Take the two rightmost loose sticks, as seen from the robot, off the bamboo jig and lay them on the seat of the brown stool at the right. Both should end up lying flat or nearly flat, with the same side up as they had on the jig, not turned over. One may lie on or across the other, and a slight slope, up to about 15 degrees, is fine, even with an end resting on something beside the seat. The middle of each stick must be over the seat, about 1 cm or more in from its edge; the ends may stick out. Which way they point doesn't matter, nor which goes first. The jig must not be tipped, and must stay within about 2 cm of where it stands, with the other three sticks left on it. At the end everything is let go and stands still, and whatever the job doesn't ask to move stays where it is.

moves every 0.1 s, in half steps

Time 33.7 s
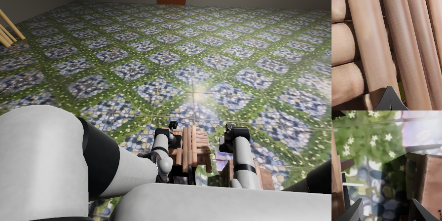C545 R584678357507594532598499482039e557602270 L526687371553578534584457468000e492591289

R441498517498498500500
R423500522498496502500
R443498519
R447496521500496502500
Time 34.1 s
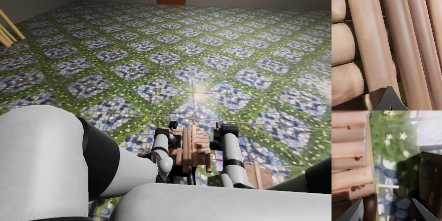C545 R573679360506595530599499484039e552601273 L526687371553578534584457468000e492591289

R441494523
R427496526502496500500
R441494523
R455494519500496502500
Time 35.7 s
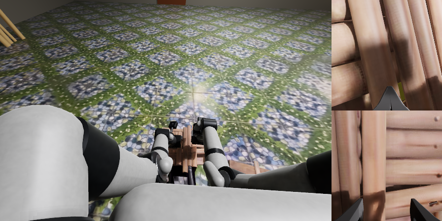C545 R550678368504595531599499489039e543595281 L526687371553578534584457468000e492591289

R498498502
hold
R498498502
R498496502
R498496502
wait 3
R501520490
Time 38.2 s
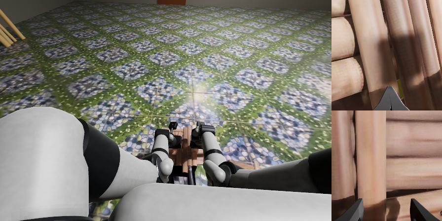C545 R550686366505594532599499488039e544593283 L526688370553578533584456469000e492592288

R500504496 L500498504
hold
hold
hold
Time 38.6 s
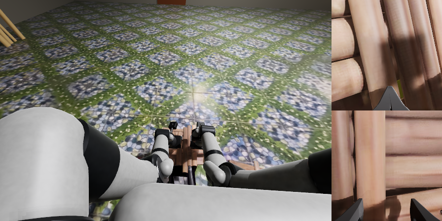C545 R550687366505595532599499488039e544593283 L526687370553578534584456469000e492592287

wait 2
R500506500
R500510498
R500514498
R504510506
R508512502
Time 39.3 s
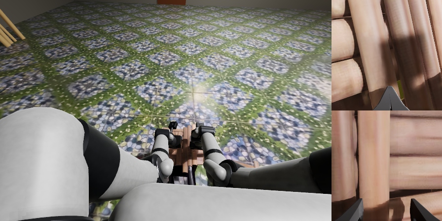C545 R549688366504595532599500489039e544593284 L525687370553578534584456469000e492592287

R510512497
R536512492
R559514487
R553514485
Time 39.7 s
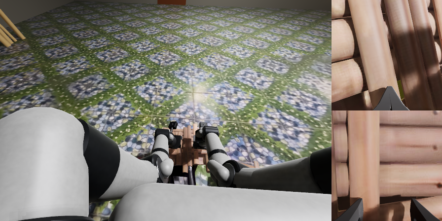C545 R555688367504594534599500488039e546593284 L525687370553578534584457469000e492592287

R527494482
R509472485
R496480492e481514481
R484494501e480500501
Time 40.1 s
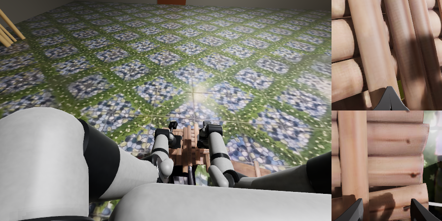C545 R559684365506594533599498488039e546596279 L525687370553578534584457469000e492592287

R468502502
R474500503
R482500503
R484500501
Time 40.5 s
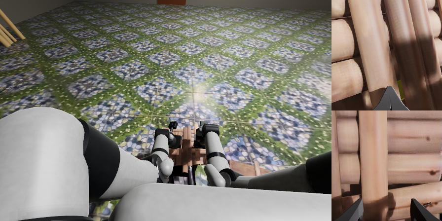C545 R554684365504595532599500488039e543596280 L525687370553578534584457469000e492592287

R482500501
R482500503
R488500505
R494500504
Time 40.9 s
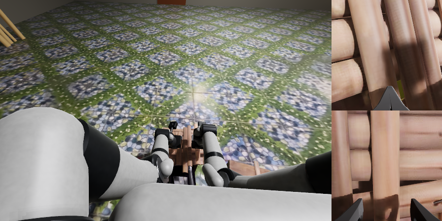C545 R551684365503595531599501488039e542595280 L525687370553578534584457469000e492592287

R498498506
R500498506
R500498506
R500498506
R498500504
hold
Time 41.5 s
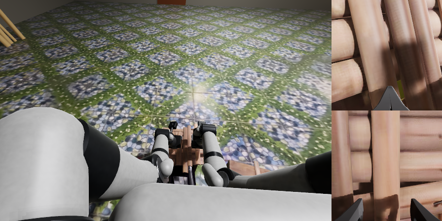C545 R551684365504595532599500488039e542595280 L525687370553578534584457469000e492592287

hold
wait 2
R502512500498498500500
R504520500498496500500
R508518502
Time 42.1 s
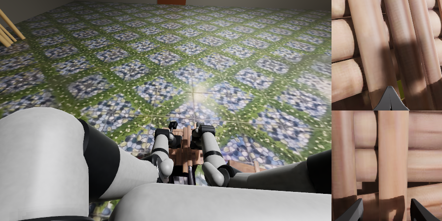C545 R550686365503595531599500490039e542594282 L525687370553578534584457469000e492592287

R510508505502498498500
R510510501
R508516500
R508518500
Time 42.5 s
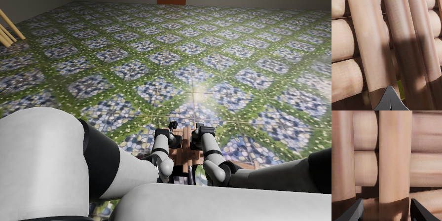C545 R549689365503595532600500491039e543593284 L525687370553578534584457469000e492592287

R510516501
R510506503
R510500503
R510502499
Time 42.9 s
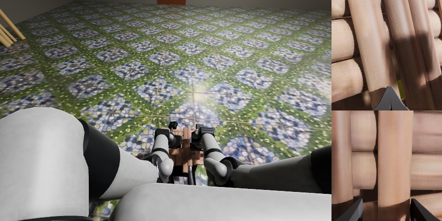C545 R550690365503595532600500491039e544591285 L525687370553578534584457469000e492592287

R510504497
R510502499
R508502500
R506502500
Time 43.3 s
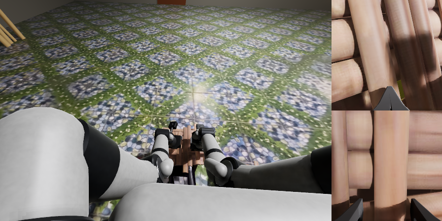C545 R550690365503595532600500491039e545592285 L525687370553578534584457469000e492592287

hold
hold
hold
hold
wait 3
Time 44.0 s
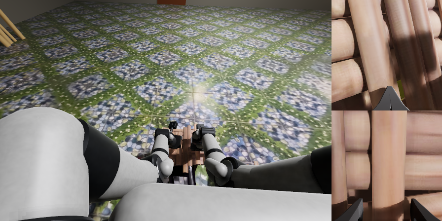C545 R551690365504595532600499491039e545592285 L525687370553578534584457469000e492592287

R500502500500500500461
R500502500500500500461
R500502500500500500477
R500502500500500500478
R500502500500500500478
R500502500500500500478
R506480500
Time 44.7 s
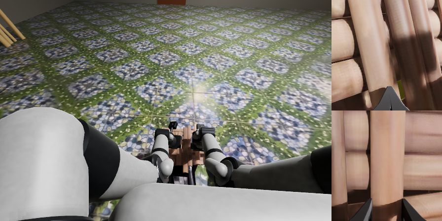C545 R552689366504595532600499490024e545592284 L525687370553578534584457469000e492592287

R512458499
R529460488
R548480467
R556492463494504500490
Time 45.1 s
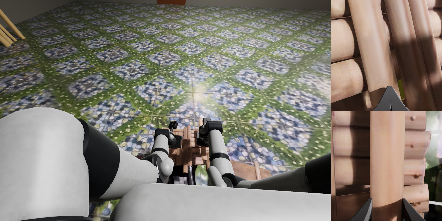C545 R559679365505594533599499490023e546598277 L525687370553578534584457469000e492592287

R558502467496506500490
R557504473498506502490
R565504472498506502490
R543508476496506500490
